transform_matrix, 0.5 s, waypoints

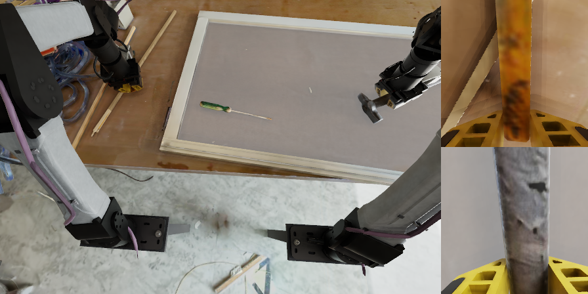R 394 -448 16, 4 -23 -97, -90 -44 7, 26. L 410 307 21, 5 2 -100, 27 -96 0, 18. Camera 27 -8 545, 35 6 -93, 5 -100 -4
right matrix: 0.439 -0.898 0.037 0.394 -0.872 -0.435 -0.225 -0.448 0.219 0.066 -0.974 0.016; gripper: 0.026
left matrix: 0.961 0.274 0.046 0.410 0.274 -0.962 0.016 0.307 0.048 -0.003 -0.999 0.021; gripper: 0.018

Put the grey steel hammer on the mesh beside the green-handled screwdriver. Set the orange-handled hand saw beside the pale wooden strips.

right matrix: 0.702 -0.703 0.116 0.403 -0.677 -0.709 -0.198 -0.410 0.221 0.060 -0.973 0.065; gripper: 0.000
left matrix: 0.990 0.117 0.078 0.356 0.116 -0.993 0.013 0.327 0.079 -0.004 -0.997 0.062; gripper: 0.000
